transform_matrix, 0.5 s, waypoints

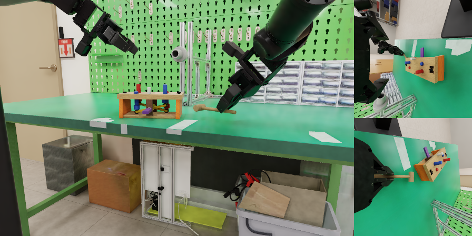R 508 -243 52, 22 64 -73, 95 -32 1, 12. L 458 69 235, 25 -72 -64, 95 32 0, 108. Camera -280 -426 172, 90 40 -19, 41 -91 0
right matrix: 0.222 0.949 0.225 0.508 0.697 -0.316 0.644 -0.243 0.682 0.014 -0.731 0.052; gripper: 0.012
left matrix: -0.207 0.947 0.246 0.458 0.610 0.322 -0.724 0.069 -0.765 0.000 -0.644 0.235; gripper: 0.108

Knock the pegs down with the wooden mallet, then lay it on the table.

right matrix: 0.236 0.945 0.224 0.509 0.687 -0.326 0.650 -0.242 0.687 0.001 -0.726 0.031; gripper: 0.000
left matrix: -0.207 0.947 0.246 0.458 0.610 0.322 -0.724 0.069 -0.764 0.000 -0.645 0.235
